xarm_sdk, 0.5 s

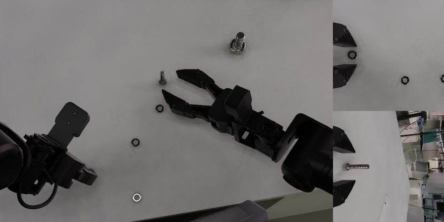R 565 -29 33, 68 68 -29, 71 -71 0, 53. L 408 203 30, 13 -13 -98, -70 -71 0, 34. Camera 158 59 1033, 33 -6 -94, -17 -98 0
right.set_servo_cartesian([565.3, -29.5, 32.8, -179.5, -73.2, 44.6])
right.set_gripper_position(415)
left.set_servo_cartesian([408.3, 202.6, 29.5, 179.9, -10.9, -44.7])
left.set_gripper_position(266)

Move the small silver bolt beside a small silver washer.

right.set_servo_cartesian([576.4, -17.8, 29.6, -180.6, -73.5, 45.5])
right.set_gripper_position(269)
left.set_servo_cartesian([408.3, 202.7, 29.6, 179.9, -10.8, -44.7])
left.set_gripper_position(263)
